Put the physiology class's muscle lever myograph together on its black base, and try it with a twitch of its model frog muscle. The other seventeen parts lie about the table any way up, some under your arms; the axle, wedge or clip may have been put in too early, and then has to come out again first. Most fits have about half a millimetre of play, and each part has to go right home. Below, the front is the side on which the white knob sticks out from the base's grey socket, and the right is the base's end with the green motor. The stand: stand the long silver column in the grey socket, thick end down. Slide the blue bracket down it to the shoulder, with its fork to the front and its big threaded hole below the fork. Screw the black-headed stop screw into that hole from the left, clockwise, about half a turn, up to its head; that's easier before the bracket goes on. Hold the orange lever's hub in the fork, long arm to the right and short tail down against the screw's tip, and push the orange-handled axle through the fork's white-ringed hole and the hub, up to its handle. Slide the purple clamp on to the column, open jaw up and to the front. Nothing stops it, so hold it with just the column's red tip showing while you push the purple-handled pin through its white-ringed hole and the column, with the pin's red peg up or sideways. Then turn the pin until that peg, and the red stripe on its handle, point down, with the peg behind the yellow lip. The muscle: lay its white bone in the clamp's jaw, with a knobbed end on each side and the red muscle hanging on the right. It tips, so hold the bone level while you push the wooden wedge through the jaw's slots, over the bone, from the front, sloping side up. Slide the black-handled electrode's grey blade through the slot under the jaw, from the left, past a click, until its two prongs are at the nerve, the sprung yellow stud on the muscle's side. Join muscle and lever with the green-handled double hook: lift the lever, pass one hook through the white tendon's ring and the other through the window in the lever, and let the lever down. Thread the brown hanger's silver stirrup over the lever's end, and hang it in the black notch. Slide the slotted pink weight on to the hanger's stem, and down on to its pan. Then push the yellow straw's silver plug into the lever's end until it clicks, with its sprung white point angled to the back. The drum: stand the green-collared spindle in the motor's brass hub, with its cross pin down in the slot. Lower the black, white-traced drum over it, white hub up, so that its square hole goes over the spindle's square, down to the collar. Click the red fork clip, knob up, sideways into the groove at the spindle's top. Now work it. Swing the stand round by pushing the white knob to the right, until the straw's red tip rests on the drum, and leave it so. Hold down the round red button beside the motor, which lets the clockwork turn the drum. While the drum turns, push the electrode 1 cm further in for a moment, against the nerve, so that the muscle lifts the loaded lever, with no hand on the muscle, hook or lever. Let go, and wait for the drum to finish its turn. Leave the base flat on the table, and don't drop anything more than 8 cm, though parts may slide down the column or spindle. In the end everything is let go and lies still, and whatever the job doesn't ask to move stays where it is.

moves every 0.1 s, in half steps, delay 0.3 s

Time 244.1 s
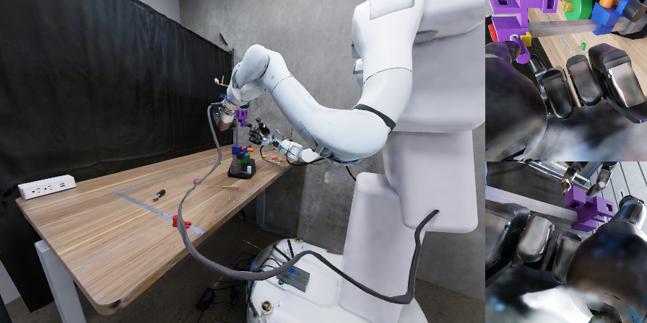C515 R505508461449450430583491445081e641521476 L486499447533508594441580514012e550510335

L494500490479500454491e399386456
L494500490478500452491e406372456
L492502491479500454491e418364461
L491504496482498459491e431376478
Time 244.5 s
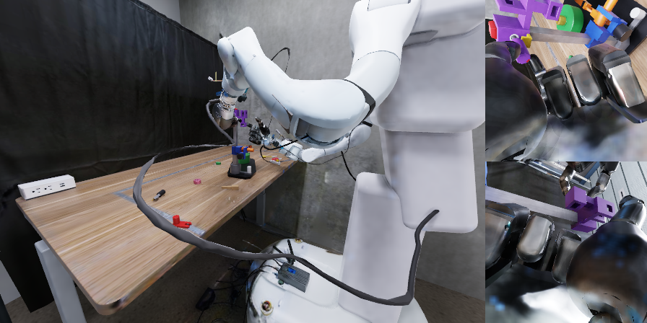C515 R505508461449450430583491445081e641521476 L486499446535509593460591507012e535495329

L495504503483500464491
L498502508484500465491
L497502507484500465491
L495504503490500480491e472454515
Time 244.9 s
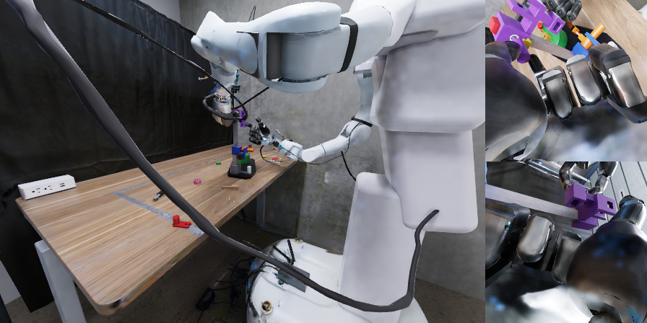C515 R505508461449450430583491445081e641521476 L486499446538509592489599495012e521474325

L496504500497500495491e489472502
L499502498
hold
L500500500
